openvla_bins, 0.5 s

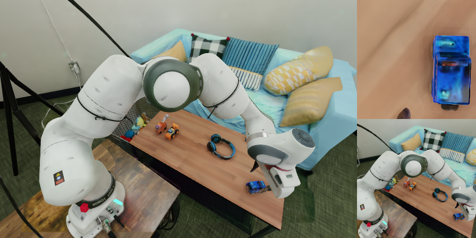R 358 289 699, -1 68 73, 14 73 -67, 90. Camera 820, 0 -68 -73

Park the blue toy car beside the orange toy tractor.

128 128 128 128 128 128 255
